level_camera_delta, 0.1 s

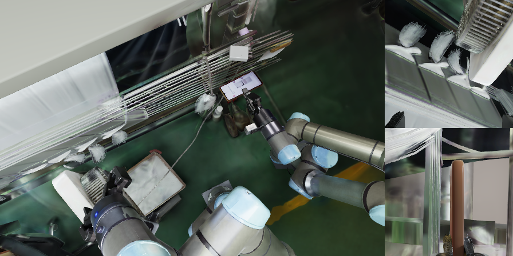R 218 923 316, -44 22 87, -11 -97 20, 12. L -220 571 -47, -54 79 29, -46 1 -89, 88. Camera 1667, 0 98 18, 100 0 0

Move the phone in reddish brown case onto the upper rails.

R505492491495500498489 L500500500
